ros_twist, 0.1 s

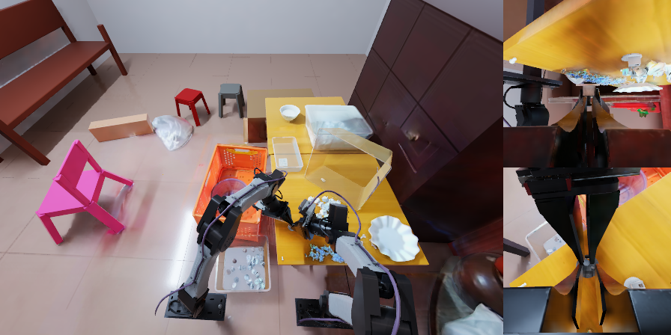R 285 -133 571, 44 77 -46, 84 -53 -8, 15. L 296 -110 575, -25 -45 -86, 86 -51 1, 6. Camera -54 16 1371, 62 4 -78, 5 -100 -1

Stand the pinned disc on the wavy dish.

right_twist: {linear: {x: 0.000, y: 0.000, z: 0.000}, angular: {x: 0.00, y: 0.00, z: 0.00}}
right_gripper: {position: 0.000}
left_twist: {linear: {x: -0.002, y: -0.005, z: 0.030}, angular: {x: 0.00, y: 0.00, z: 0.00}}
left_gripper: {position: 0.000}
